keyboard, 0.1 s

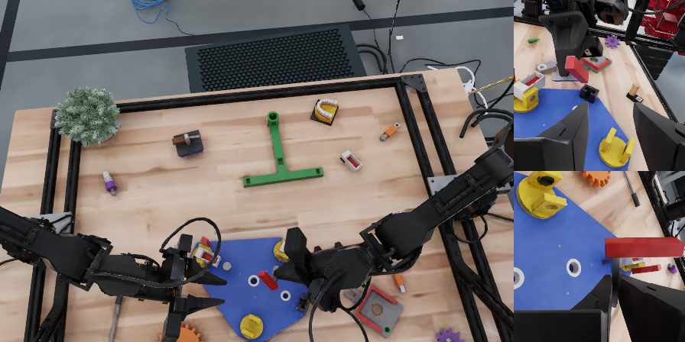R 32 773 132, -84 54 -5, -51 -74 43, 5. L -80 723 90, 94 33 -9, -1 -24 -97, 29. Camera 884, -1 91 41, 100 2 0

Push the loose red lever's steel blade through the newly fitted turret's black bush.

R> a8 r2 s8 i3 q2 j2 x5 L> x1
